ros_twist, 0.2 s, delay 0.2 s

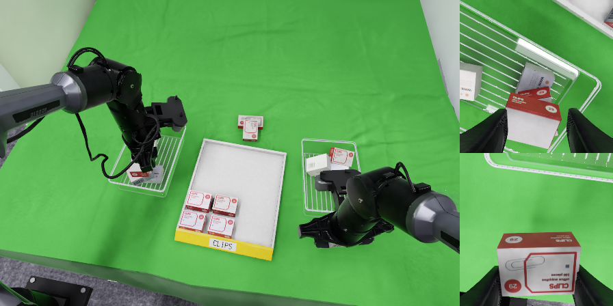R 211 -214 80, -2 0 -100, 21 -98 0, 51. L 334 190 108, 0 -2 -100, -90 -44 1, 44. Camera 12 -38 689, 51 8 -85, 15 -99 0

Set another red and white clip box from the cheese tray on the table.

right_twist: {linear: {x: -0.015, y: -0.005, z: -0.021}, angular: {x: 0.00, y: 0.01, z: 0.01}}
right_gripper: {position: 0.041}
left_twist: {linear: {x: -0.001, y: 0.018, z: -0.002}, angular: {x: 0.01, y: 0.00, z: 0.39}}
left_gripper: {position: 0.044}
